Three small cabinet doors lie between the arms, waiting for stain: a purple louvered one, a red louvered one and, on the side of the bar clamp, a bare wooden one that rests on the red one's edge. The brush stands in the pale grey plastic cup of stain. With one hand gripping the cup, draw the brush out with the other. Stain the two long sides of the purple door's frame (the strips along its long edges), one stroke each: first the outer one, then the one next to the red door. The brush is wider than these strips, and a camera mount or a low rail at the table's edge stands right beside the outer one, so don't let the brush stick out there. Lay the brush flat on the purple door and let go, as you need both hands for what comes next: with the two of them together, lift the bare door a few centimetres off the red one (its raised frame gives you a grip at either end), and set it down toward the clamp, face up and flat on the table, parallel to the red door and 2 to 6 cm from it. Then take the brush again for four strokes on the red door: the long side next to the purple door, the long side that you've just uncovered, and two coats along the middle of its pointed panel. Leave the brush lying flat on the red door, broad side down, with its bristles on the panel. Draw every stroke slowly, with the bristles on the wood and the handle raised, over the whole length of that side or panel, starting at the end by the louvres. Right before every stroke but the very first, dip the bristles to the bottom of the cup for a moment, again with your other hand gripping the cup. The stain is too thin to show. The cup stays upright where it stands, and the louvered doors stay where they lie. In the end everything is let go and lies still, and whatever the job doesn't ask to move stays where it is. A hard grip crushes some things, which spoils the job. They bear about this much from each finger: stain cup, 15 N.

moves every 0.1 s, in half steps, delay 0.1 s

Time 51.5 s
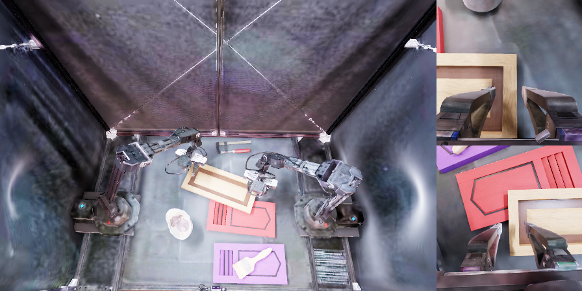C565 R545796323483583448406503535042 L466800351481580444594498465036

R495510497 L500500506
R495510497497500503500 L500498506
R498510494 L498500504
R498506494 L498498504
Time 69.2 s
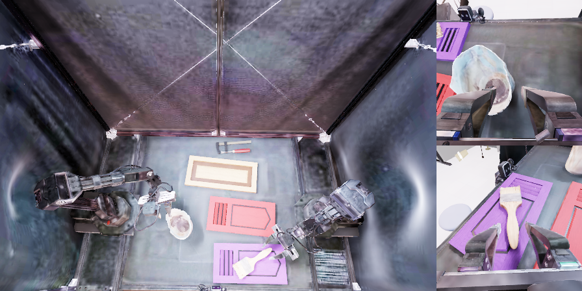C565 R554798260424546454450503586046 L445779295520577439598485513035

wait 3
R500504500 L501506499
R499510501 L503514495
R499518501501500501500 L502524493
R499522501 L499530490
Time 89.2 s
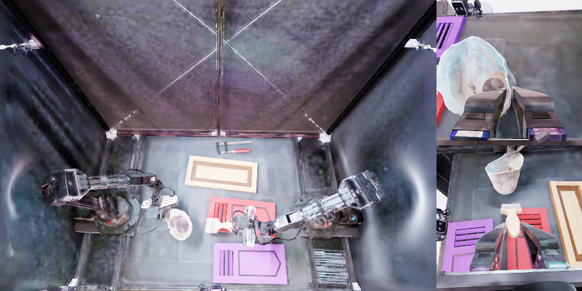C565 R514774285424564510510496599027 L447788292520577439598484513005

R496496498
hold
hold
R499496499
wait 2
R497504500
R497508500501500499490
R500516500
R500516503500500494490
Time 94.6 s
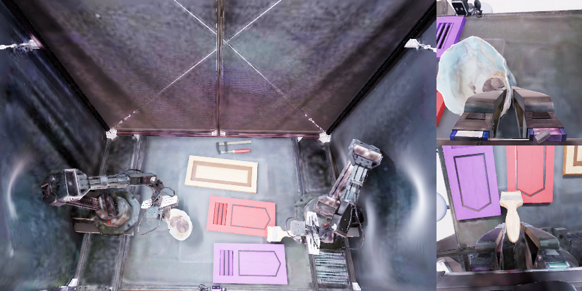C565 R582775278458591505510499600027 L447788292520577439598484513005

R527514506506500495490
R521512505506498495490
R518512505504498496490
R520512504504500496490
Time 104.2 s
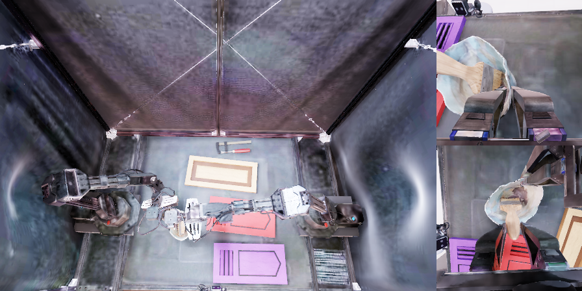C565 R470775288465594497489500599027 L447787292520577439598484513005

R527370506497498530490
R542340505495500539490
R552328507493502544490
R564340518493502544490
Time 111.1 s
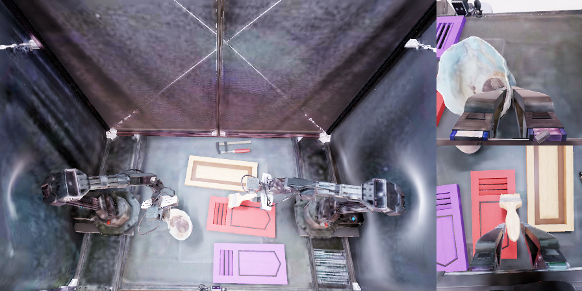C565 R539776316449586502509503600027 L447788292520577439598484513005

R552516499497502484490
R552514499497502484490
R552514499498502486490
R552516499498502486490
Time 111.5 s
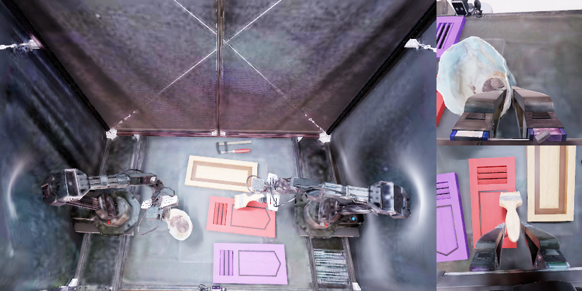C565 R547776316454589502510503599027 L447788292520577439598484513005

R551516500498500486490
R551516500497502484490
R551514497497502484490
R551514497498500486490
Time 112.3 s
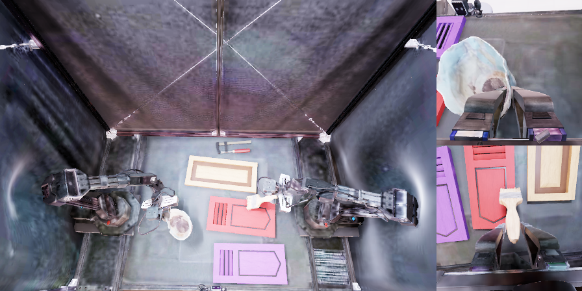C565 R562776315462593501510503599027 L447788292520577439598484513005

R551516497497500484490
R551516497497500484490
R553514496497500484490
R553516496497500484490
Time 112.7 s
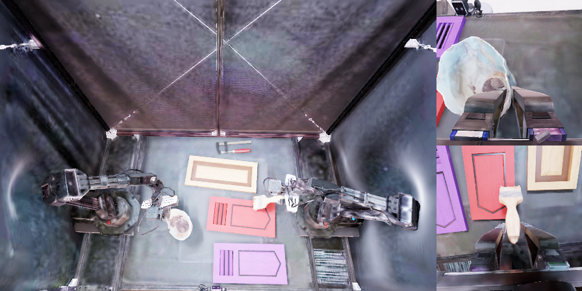C565 R569776314467594501510503599027 L447788292520577439598484513005

R550514496497500484490
R550514496498500486490
R550514496496500487490
R551514494495498486490
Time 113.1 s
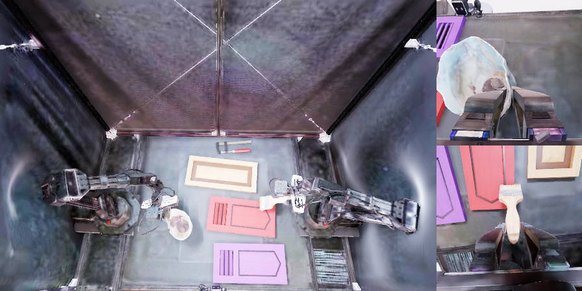C565 R577775313471596501510502599027 L447788292520577439598484513005

R550514496495500486490
R546514494495500486490
R534514493495500488490
R530514495495500488490
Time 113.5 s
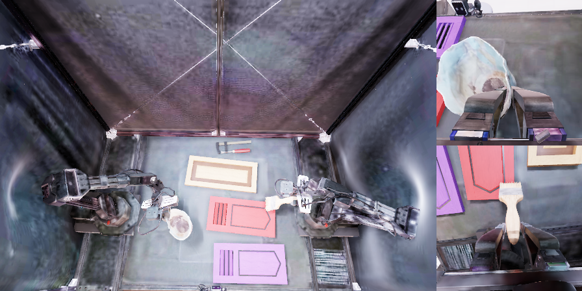C565 R583775313475597500510502599027 L447788292520577439598484513005

R529512496495500488490
R527512494495500488490
R527512494496500490490
R521512497496500490490
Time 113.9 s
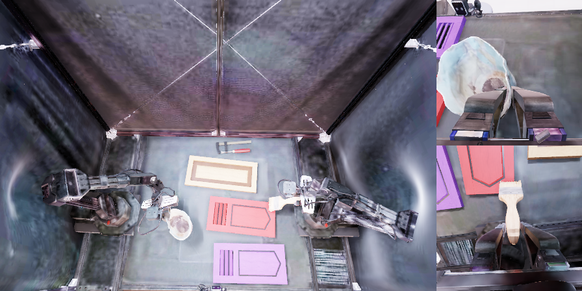C565 R587775312477597500511502599027 L447788292520577439598484513005

R521514497496500490490
R521512497495500491490
R521512497495500491490
R514512495495502491490
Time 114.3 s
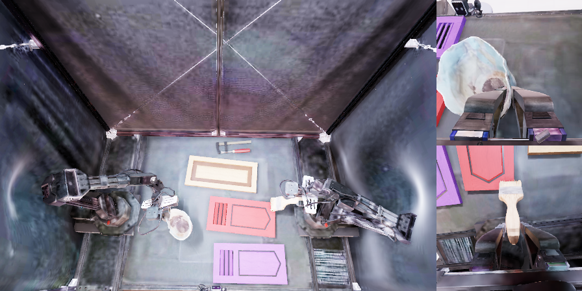C565 R590775312478598500510502599027 L447788292520577439598484513005

R509512495495500491490
R509512495495498491490
R507512496495500491490
R507512496495500491490
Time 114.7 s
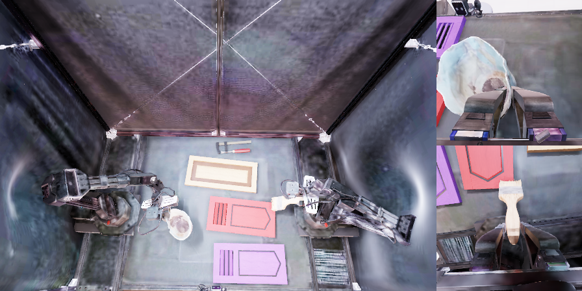C565 R590776313479598500511502599027 L447788292520577439598484513005

R507512496495500494490
R504508496
R501504499
hold
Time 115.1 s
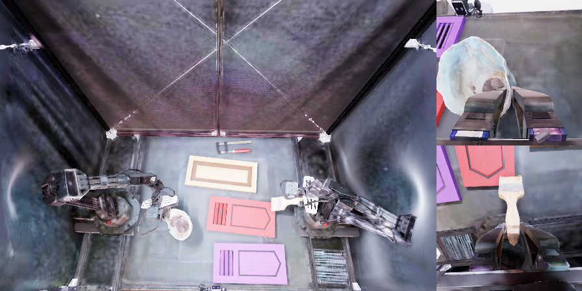C565 R591777312482598498511504599027 L447788292520577439598484513005

hold
hold
hold
R500478500
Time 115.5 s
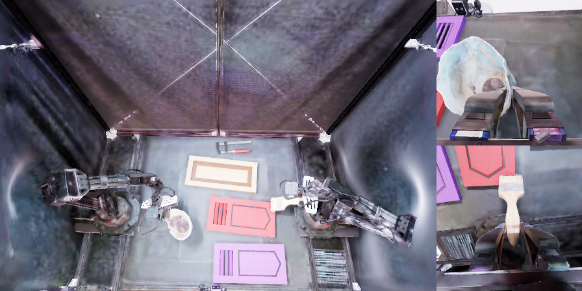C565 R591777312482598498511504599027 L447788292520577439598484513005

R500456500501498499490
R479430500504490504490
R459416502507484507490
R435432499506480510490
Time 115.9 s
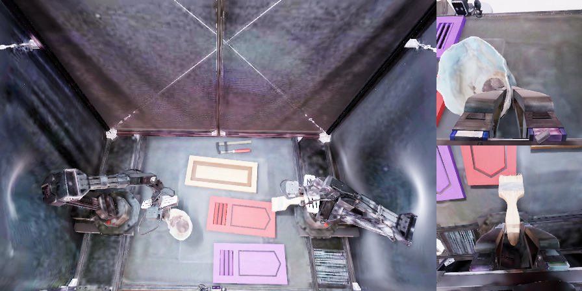C565 R590770311483598497508504600027 L447788292520577439598484513005

R422450497508480512490
R424466496506482513490
R421468493506486516490
R417468491506490516490
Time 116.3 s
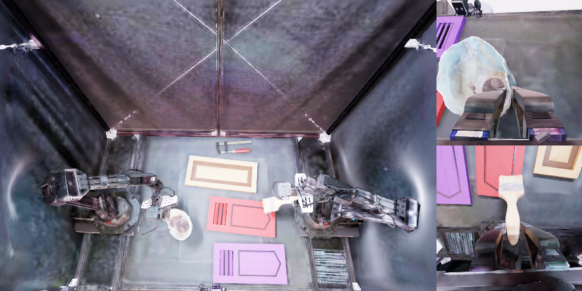C565 R579764310479598497496502600027 L447788292520577439598484513005

R421468490506492516490
R420466485505492517490
R416466484503496519490
R422466484503496519490
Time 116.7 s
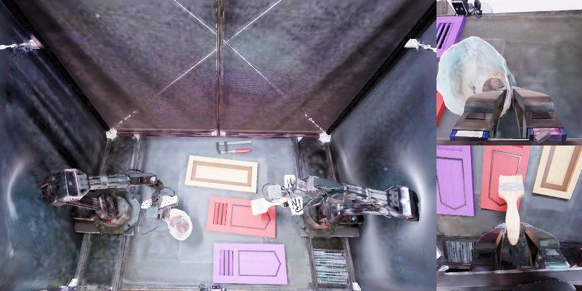C565 R564761308473596497490500600027 L447788292520577439598484513005

R420466483503498519490
R416464481502500520490
R422464481500500518490
R419464481500500518490
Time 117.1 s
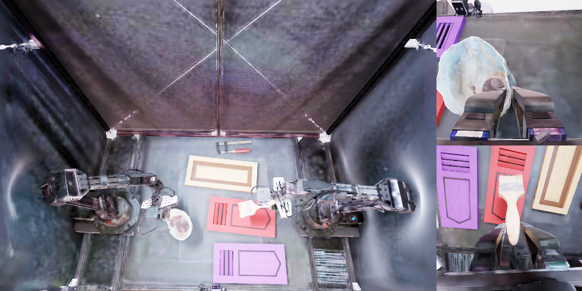C565 R553759305468595497489499599027 L447788292520577439598484513005

R416464478500502521490
R419462478500502521490
R419462478500502518490
R416460478499502517490
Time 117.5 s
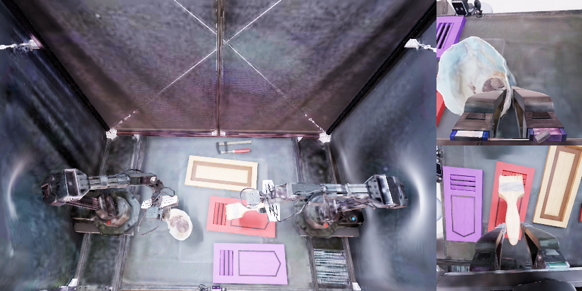C565 R540757301462592497490499600027 L447788292520577439598484513005

R416460478499502517490
R415460477498500515490
R412460477498500513490
R411460475499500511490
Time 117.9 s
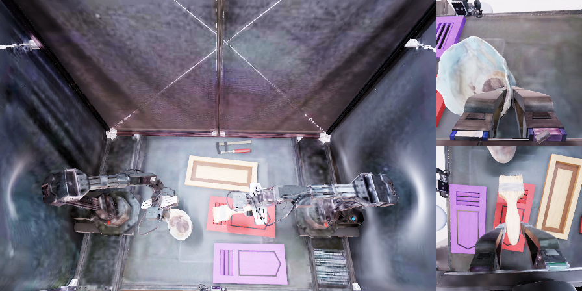C565 R525755298458591496491500600027 L447788292520577439598484513005

R439460479499500511490
R440460481500500508490
R430460482500500506490
R430458482501500507490
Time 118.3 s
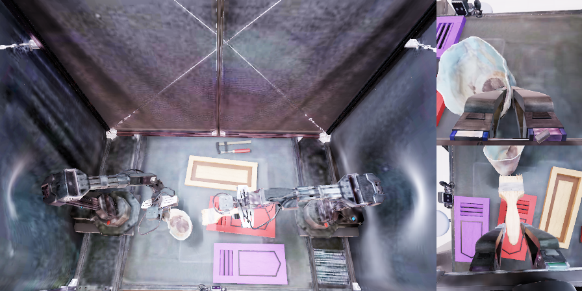C565 R513754295459591496491500600027 L447788292520577439598484513005

R429460480500498506490
R422460479501498504490
R439460482
R440470484501498504490
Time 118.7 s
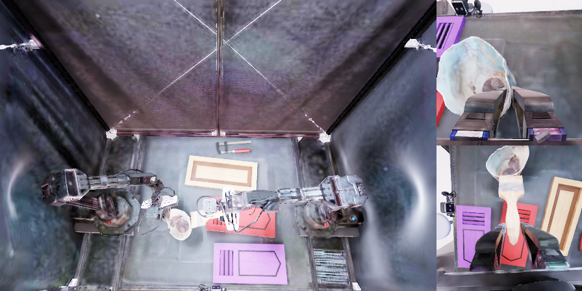C565 R503755293462592496491500600027 L447788292520577439598484513005

R433482485500498503490
R439484485
R446496487500500503490
R447508491500500503490
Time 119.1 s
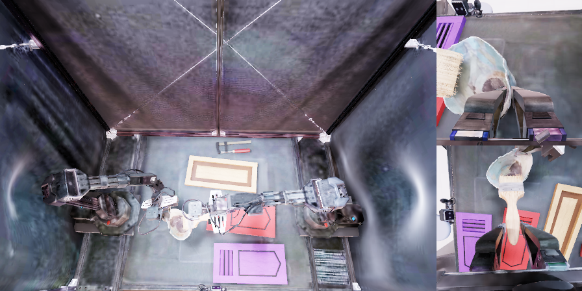C565 R492760291467594496490500600027 L447788292520577439598484513005

R458506492500500503490
R459510493500500503490
R456518496501502501490
R462510499
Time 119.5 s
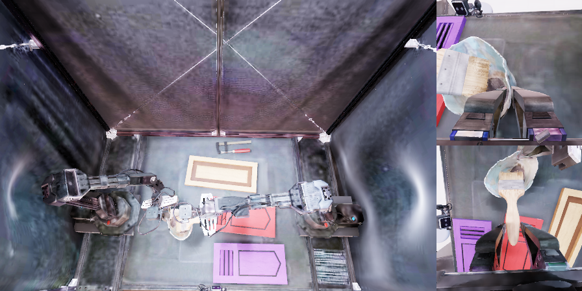C565 R484769290471596496490501600027 L447787293520577439598484513005

R462486499502502511490
R459472499500502518490
R452460497499502525490
R449452497497502530490
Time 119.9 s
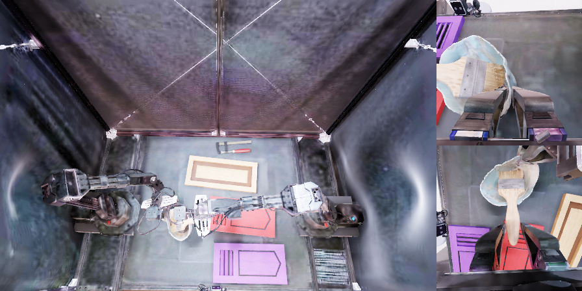C565 R480772290469595497491500600027 L446788293519577439598485512005

R448442496497502532490
R444436497498502537490 L504498499500498497507
R446428497498502537490
R451426499497502535490
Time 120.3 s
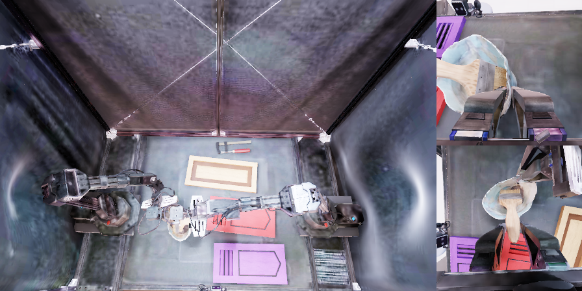C565 R471771289457590495491501600027 L447787293521577439598484513005

R472438498499502523490
R490450498500500508490
R501460499501500499490
R506464498502500496490 L496502498
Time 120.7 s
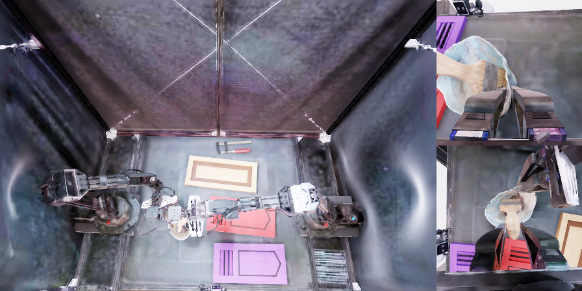C565 R469771289455589495491501600027 L447787293521577440598484514005

R506468495502500496490
R502470496501500499490
R496472493500500500490
R493472493500500503490
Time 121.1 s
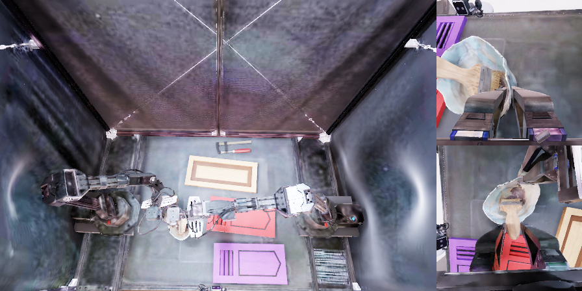C565 R471774289463593496490501600027 L447788293521577440598484514005

R493474495501500504490
R494470500
R494474500501502504490
R494482500501502501490
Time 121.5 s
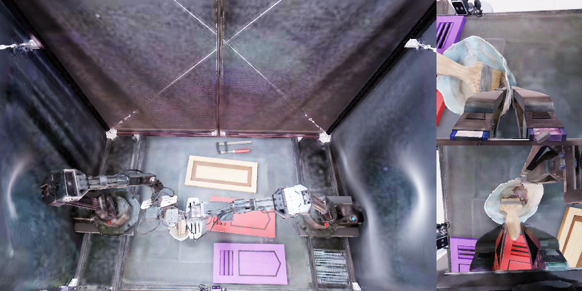C565 R471775288465593495490501599027 L446788293521577440598484513005

R495486497
R494490500501500501490
R496490498
R497488500
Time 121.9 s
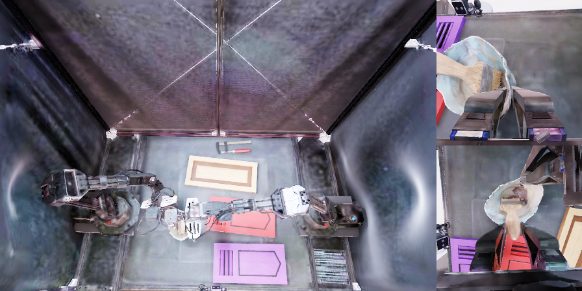C565 R470775288466594495490501599027 L446788293521577440598484513005

R500488500
R500488500
R500488500
R500490500
R500486500
R500488500
R500488500
R500488500
R500488500
R500488500
R500488500
R500472500502500506490
R500454500502500509490
R499438499501500513490
R499420499501498516490
R514392498500498524490
R528366502500498530490
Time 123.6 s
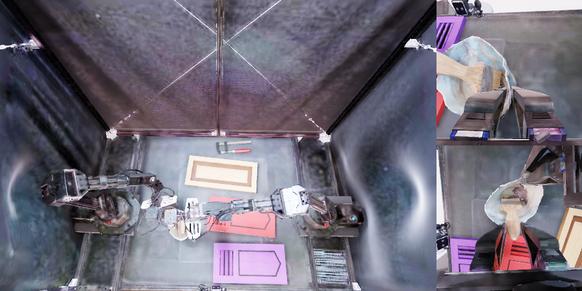C565 R471774288465594496490501599027 L447788292521577439598484514005

R545338505498500540490
R558330505499500544490
R570342507498502542490
R583356509498504540490
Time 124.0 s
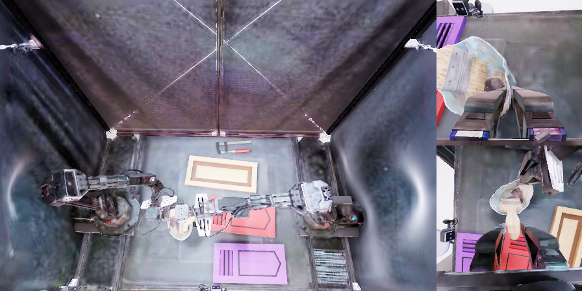C565 R478758289452588495489500599027 L447788292521577439598484514005

R589394509500506530490
R589420509502508523490
R572440503500506518490
R572448503501506516490
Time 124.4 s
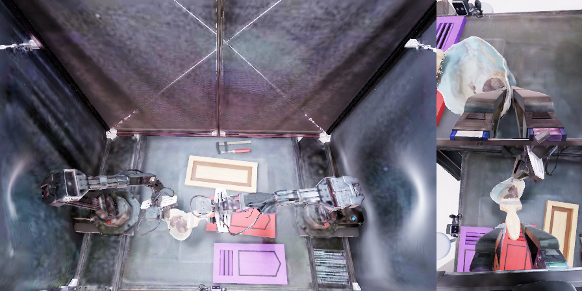C565 R494748292443582498494499600027 L447788292521577440598484513005

R578454506501508516490
R578456506501508516490
R579458507502506517490
R582466508503506516490
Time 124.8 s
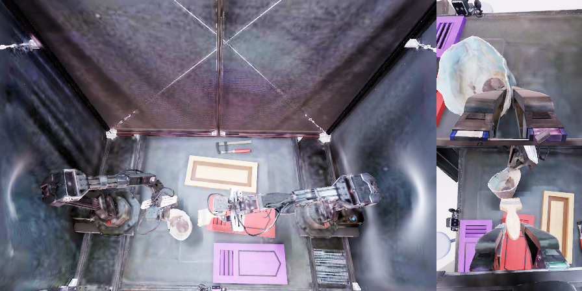C565 R505747293441581501498498600027 L446788292521577440598484513005

R583470509502506514490
R577486509502506514490
R573500510501506516490
R559502506501504513490
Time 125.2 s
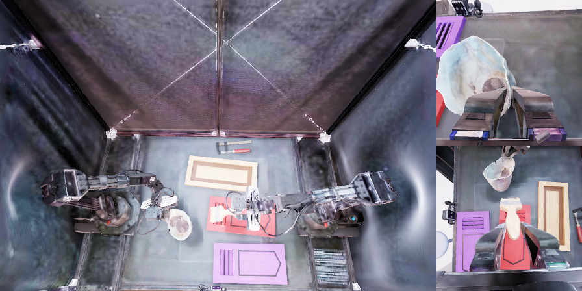C565 R519748295439579504503497600027 L446788292521577440598484513005

R549512504501502513490
R545528505501502513490
R538526504501500513490
R537530505499500514490
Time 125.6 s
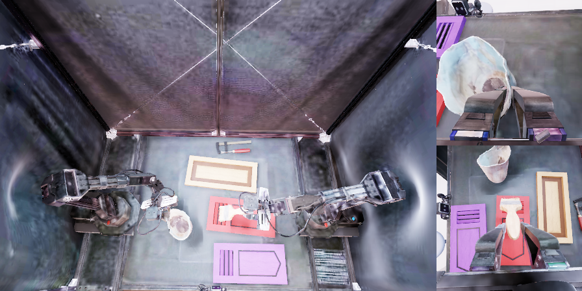C565 R529756297437578506506496600027 L446788292521577440598484513005

R539536505498500513490
R535532506499500511490
R529528506498502510490
R525524507498502510490
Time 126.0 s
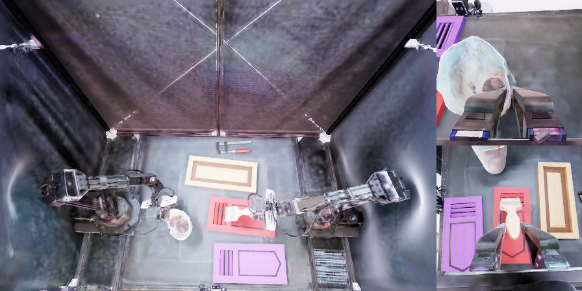C565 R536766298436576506507497600027 L446788292521577440598484513005

R522520507498502510490
R518514505498500510490
R512506505500500508490
R508500506500502508490
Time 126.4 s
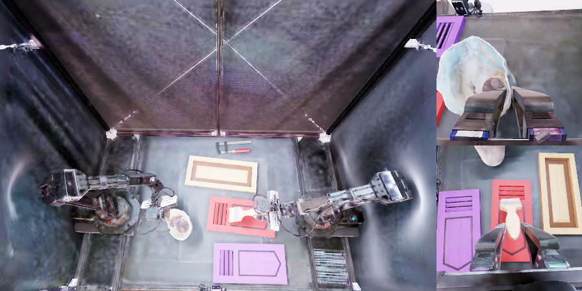C565 R541773299435576506507498600027 L446788292521577440598484513005

R505498506500502508490
R504496504498502510490
R503496503500502508490
R503496503498500507490
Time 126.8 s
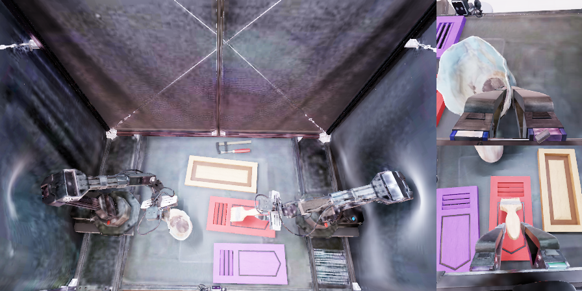C565 R543775299435575506508498600027 L446788292521577440598484513005

R503496503498500507490
R503494503498500507490
R500490503500500508490
R496486501500500508490
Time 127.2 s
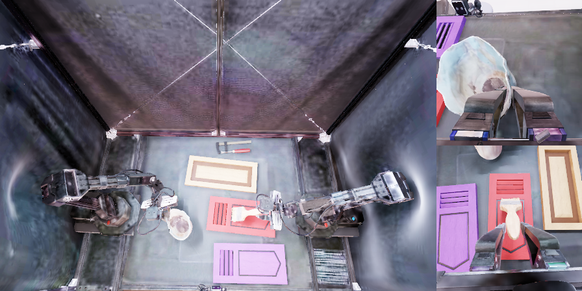C565 R544777300435575506508499600027 L446788292521577440598484513005

R494484500500500508490
R494482500500500506490
R494482500500500506490
R493482501500500506490
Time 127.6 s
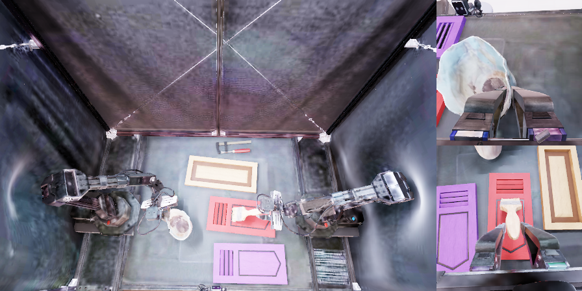C565 R544777300434575506508499600027 L446788292521577440598484513005

R492484500500500506490
R494488500
R494490500
R496492498
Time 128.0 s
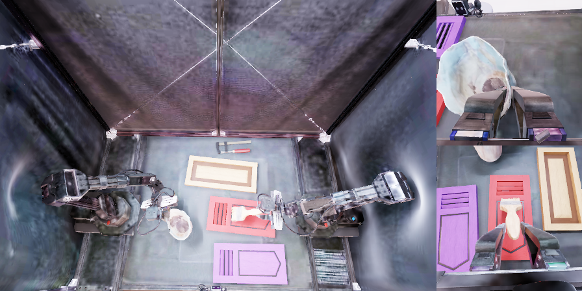C565 R544776300433574506508499600027 L446788292521577440598484513005

R497496500
hold
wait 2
R500504500
R500508503500498503490
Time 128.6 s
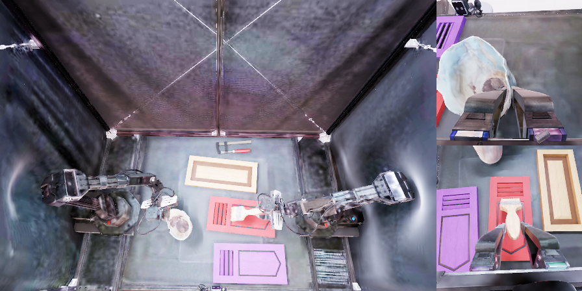C565 R543775300432573506508500600027 L446788292521577440598484513005

R501516501500498500490
R504524502500500494490
R507528502500500492490
R508526500500498492490
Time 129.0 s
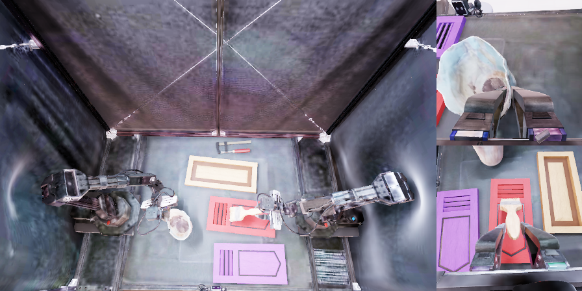C565 R542776300432573505508500600027 L446788292521577440598484513005

R514520501500500492490
R523516498500500492490
R534514496501500486490
R543512494499500484490
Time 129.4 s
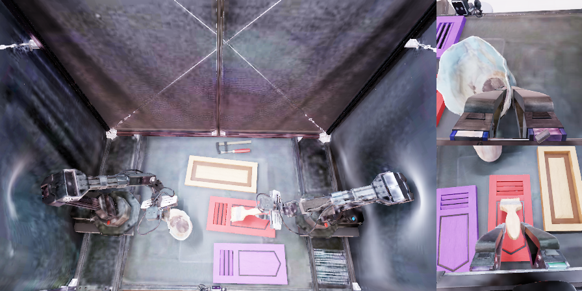C565 R545777300435575506509500600027 L446788292521577440598484513005

R546512491499498484490
R546510491499498484490
R549512491500498482490
R551512492501498480490
